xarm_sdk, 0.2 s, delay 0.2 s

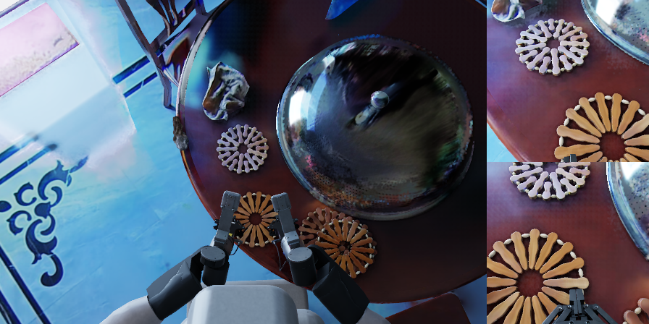R 353 -99 33, 62 13 -77, 21 -98 1, 0. L 356 38 30, 61 -17 -78, -28 -96 -1, 0. Camera 78 7 1272, 35 -1 -94, -4 -100 -1
right.set_servo_cartesian([352.7, -99.4, 32.5, 179.3, -39.5, 12.5])
right.set_gripper_position(0)
left.set_servo_cartesian([356.2, 38.3, 30.0, -179.5, -39.1, -16.9])
left.set_gripper_position(0)

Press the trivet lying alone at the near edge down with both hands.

right.set_servo_cartesian([328.0, -103.4, 82.7, 179.8, -40.0, 12.0])
left.set_servo_cartesian([333.3, 44.1, 82.0, -180.2, -39.9, -16.3])
